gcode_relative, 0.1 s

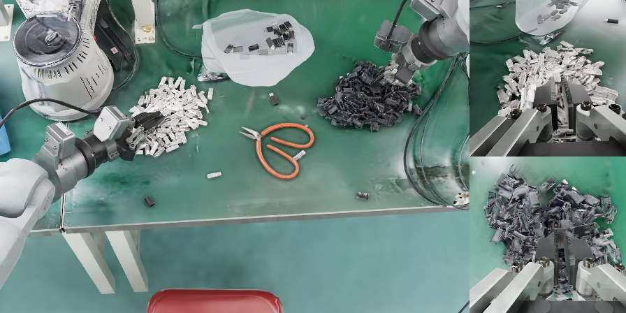R 734 -259 55, 19 33 -93, 87 -50 0, 10. L 699 134 26, 62 -67 -41, -73 -68 0, 6. Camera 86 31 1068, 45 -2 -89, -5 -100 0

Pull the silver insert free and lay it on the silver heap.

T1 G91 G1 X0.0 Y0.0 Z0.0 A0.0 B0.0 C0.0 S27.9
T2 G91 G1 X0.0 Y0.0 Z0.0 A0.0 B0.0 C0.0 S28.5
